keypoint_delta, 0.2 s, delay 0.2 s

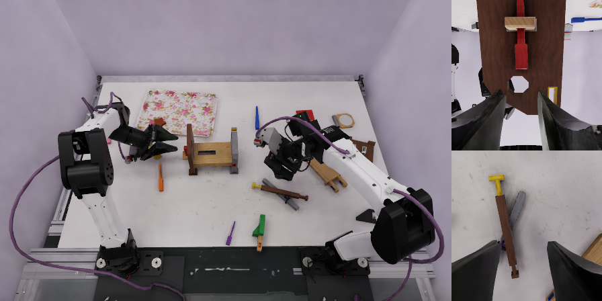R 172 818 446, -44 86 24, 40 -5 91, 49. L -170 828 538, 79 61 2, -3 0 100, 37. Camera 952, 0 85 53, 100 0 0

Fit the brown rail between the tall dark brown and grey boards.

R481533497500498471488504485 L500503500501500495500499504
